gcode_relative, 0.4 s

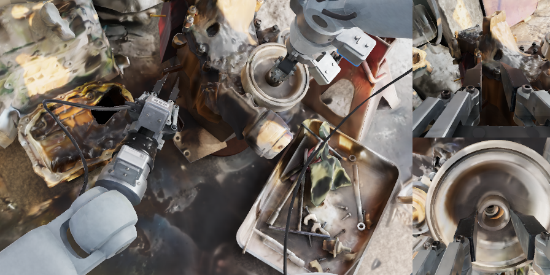R 512 -294 416, 20 10 -98, -56 83 -3, 36. L 525 -74 497, 79 -59 -18, -61 -74 -27, 20. Camera 104 6 1195, 38 -13 -92, -33 -94 0

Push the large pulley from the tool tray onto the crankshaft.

T1 G91 G1 X3.1 Y2.0 Z-10.7 A0.0 B0.0 C0.0 S0.0
